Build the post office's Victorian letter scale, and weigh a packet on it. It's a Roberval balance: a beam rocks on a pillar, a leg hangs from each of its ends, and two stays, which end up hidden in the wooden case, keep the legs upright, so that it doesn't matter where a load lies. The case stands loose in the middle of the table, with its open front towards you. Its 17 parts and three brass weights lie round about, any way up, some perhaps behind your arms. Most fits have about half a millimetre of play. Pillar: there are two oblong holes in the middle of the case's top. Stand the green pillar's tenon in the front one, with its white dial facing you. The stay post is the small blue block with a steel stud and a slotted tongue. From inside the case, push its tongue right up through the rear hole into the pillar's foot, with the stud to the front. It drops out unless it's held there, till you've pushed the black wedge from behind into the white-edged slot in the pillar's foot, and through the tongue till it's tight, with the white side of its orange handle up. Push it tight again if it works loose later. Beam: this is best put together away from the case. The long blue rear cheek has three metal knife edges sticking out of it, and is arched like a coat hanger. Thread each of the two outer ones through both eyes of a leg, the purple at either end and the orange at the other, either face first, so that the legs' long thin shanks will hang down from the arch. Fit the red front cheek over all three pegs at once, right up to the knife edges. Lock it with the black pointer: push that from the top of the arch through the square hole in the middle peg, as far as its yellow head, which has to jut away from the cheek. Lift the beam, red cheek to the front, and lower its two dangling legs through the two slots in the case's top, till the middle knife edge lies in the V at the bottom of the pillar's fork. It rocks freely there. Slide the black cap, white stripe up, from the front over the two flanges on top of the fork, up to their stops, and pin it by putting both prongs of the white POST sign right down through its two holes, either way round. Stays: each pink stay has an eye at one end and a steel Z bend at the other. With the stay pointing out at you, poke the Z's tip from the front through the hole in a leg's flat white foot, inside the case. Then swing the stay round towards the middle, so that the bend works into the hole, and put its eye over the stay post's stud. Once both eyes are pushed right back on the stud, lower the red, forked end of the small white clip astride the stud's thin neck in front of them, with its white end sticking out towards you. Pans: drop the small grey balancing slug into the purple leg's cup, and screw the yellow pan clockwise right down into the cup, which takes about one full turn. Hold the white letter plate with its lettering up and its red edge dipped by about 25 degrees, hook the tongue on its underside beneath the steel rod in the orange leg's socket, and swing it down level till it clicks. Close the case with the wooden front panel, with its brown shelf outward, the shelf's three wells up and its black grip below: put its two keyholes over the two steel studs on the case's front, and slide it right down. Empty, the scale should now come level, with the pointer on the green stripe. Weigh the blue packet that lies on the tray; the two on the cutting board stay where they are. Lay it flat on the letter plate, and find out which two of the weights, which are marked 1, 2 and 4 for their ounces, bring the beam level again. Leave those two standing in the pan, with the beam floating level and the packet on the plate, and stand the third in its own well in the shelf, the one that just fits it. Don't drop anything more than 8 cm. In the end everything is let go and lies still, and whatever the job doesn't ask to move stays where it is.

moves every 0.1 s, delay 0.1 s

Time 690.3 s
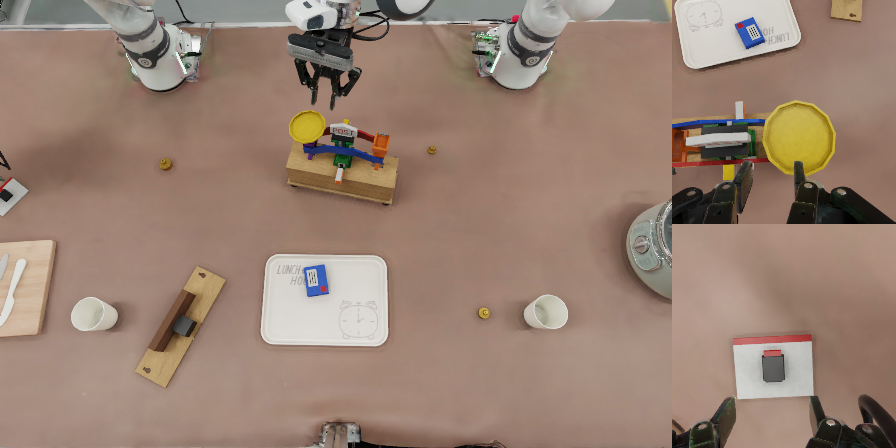C569 R275742368500600501559500581060e346604430 L491691393486593466402493520034e607595457

L483504484507466507500
L483504484507466507500
L483504484507466507500
L482504483507465506500
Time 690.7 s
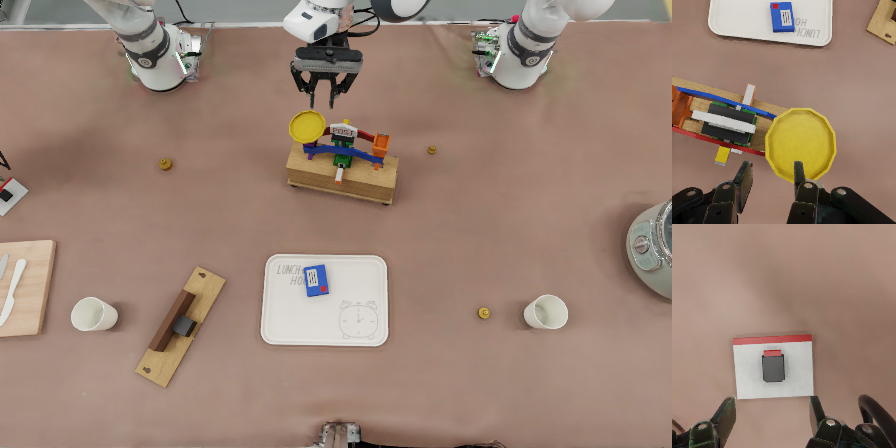C569 R275742368500600501559500581060e346604430 L490691393490595472402486486034e603596456

L483504483507465506500
L483504483506465505500
L483504482506465504500
L483504483506465504500
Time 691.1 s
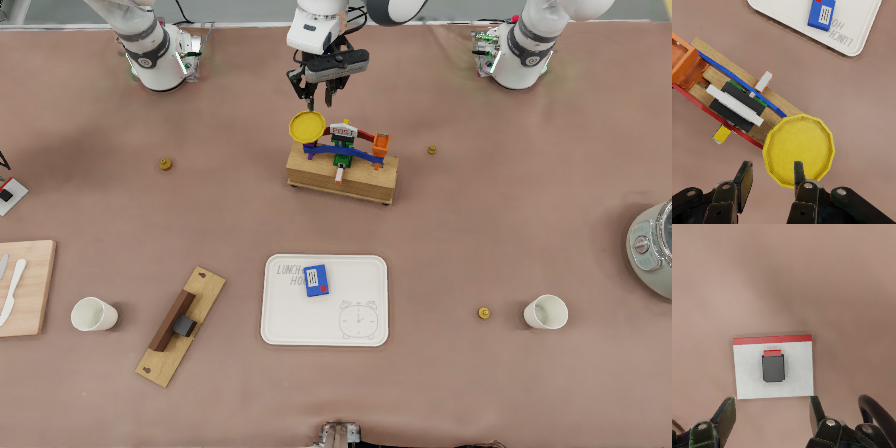C569 R275742368500600501559500581060e346604430 L489691392493597478411484457034e600598455

L483504482506465503500
L484505482506465503500
L484505482506465502500
L484505481506465502500
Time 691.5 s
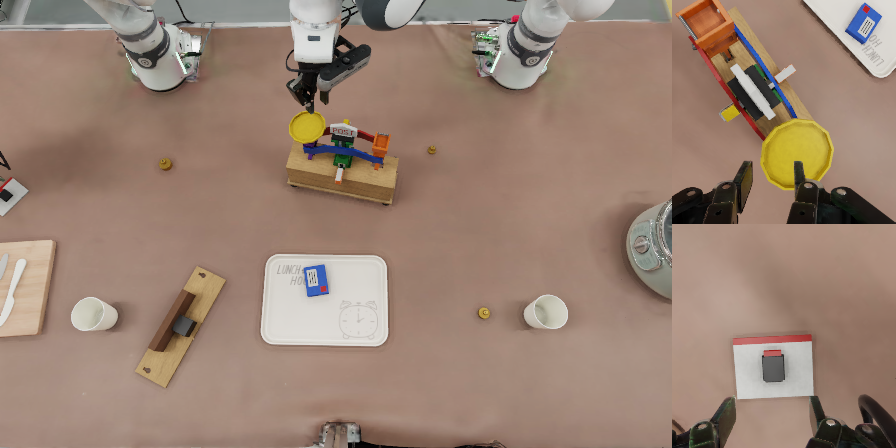C569 R275742368500600501559500581060e346604430 L487690392496599486431487429034e596600454

L484505481506465501500
L484505480506465500500
L485506480505467499500
L485507479504469499500
